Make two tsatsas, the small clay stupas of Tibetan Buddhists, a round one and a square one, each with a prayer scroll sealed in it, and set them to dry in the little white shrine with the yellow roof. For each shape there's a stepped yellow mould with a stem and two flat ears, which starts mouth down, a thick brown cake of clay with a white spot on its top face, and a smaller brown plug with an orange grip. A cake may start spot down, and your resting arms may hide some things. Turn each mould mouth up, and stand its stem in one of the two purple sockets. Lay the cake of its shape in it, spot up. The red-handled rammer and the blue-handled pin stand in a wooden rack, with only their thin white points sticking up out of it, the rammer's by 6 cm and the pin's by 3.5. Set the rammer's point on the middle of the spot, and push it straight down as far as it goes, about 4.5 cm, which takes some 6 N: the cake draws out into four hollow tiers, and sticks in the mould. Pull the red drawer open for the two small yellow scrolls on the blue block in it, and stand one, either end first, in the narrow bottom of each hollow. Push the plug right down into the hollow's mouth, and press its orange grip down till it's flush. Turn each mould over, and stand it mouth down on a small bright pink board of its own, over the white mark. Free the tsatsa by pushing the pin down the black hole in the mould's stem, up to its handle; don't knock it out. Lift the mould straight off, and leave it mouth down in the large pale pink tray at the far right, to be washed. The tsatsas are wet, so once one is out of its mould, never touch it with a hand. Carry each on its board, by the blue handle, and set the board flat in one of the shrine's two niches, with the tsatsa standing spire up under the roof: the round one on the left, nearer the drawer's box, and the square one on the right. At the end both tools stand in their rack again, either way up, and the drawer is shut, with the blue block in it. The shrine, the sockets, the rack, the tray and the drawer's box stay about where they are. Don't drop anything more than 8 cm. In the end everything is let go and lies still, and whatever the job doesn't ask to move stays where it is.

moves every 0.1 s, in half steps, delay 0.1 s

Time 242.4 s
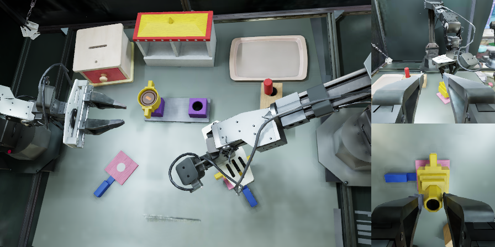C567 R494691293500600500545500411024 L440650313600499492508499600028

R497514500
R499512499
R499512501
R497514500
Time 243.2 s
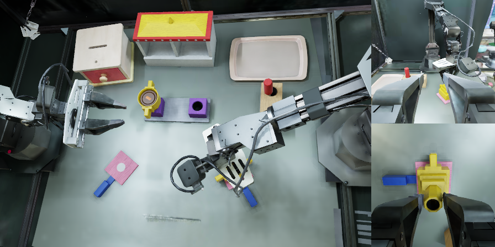C567 R494696293500600500545500411024 L440650313600499492508499600028

R499508501
R500504500
hold
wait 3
R499502499497500500521
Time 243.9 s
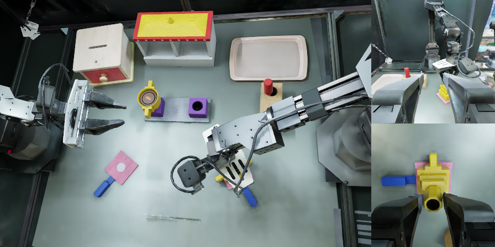C567 R494696293500600500545500411024 L440650313600499492508499600028

R500504500497500500521
R499502501500500500515
hold
hold
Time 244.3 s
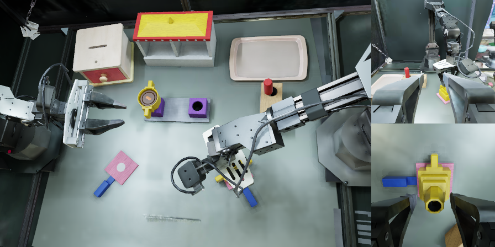C567 R494697293500600499546499411044 L440650313600499492508499600028

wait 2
R494488500499500501500 L478492524493494510500
R489476500499500504500 L455482543486490520500
R487468498 L434484572480480528500
R486460500498500507500 L419496589478472535500
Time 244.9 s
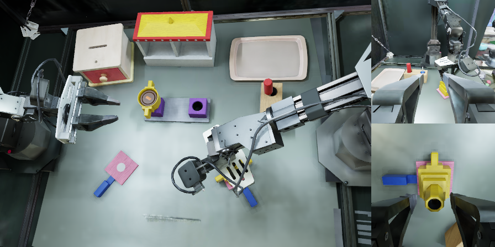C567 R495696293502600499546499411044 L433648319600509496503506600028

R490454498 L405508603474460542500
R494448500499500504500 L393516611469452549500
R497454500499500501500 L401512607472446549500
R497464500 L411510597479446548500
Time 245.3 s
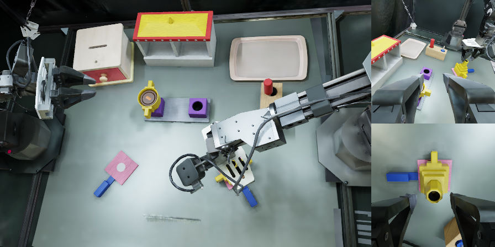C567 R495690293502600499546498411044 L415652337591539517473522594028

R464462518500486503500 L421510585481450546500
R433454537500470506500 L428510578478450546500
R396456565500456503500 L437510570478450546500
R376462581500448503500 L441512563478452549500
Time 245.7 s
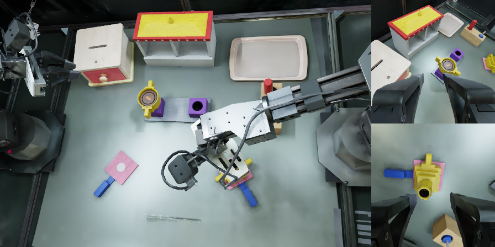C567 R486684298502600500561498421044 L402656350566566535440520577028

R364468590501444504500 L448510556478454549500
R361472592501442504500 L452512552479454551500
R361478590501442504495 L464510540482462545500
R363482591500442506495 L474506531487470538500
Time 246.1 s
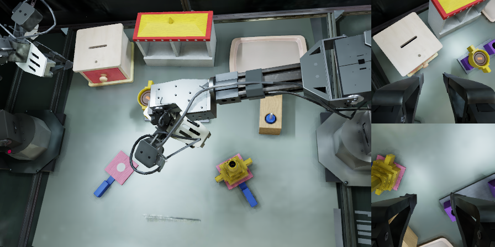C567 R463682314503600501586498449043 L393660358533587538418506556028

R365488591500440506500 L487498518493482521500
R365494591500436506500 L496492513498490507500
R406516563500452506500 L500488508
R446534536500470506500 L503488509
